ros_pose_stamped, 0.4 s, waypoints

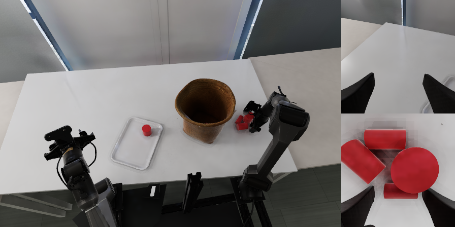R 306 -424 20, 2 9 -100, 77 -63 -4, 80. L 172 393 280, 75 44 -50, 46 -88 -10, 79. Camera -182 21 972, 53 -1 -85, -6 -100 -2
right_pose: {position: {x: 0.3065, y: -0.4239, z: 0.0197}, orientation: {x: -0.903, y: -0.427, z: -0.027, w: 0.037}}
right_gripper: {position: 0.0804}
left_pose: {position: {x: 0.1720, y: 0.3927, z: 0.2800}, orientation: {x: -0.847, y: -0.181, z: -0.474, w: 0.158}}
left_gripper: {position: 0.0793}

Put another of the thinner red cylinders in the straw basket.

right_pose: {position: {x: 0.3096, y: -0.4235, z: 0.0195}, orientation: {x: -0.901, y: -0.431, z: -0.031, w: 0.030}}
right_gripper: {position: 0.0803}
left_pose: {position: {x: 0.1720, y: 0.3925, z: 0.2799}, orientation: {x: -0.847, y: -0.181, z: -0.474, w: 0.159}}
left_gripper: {position: 0.0800}
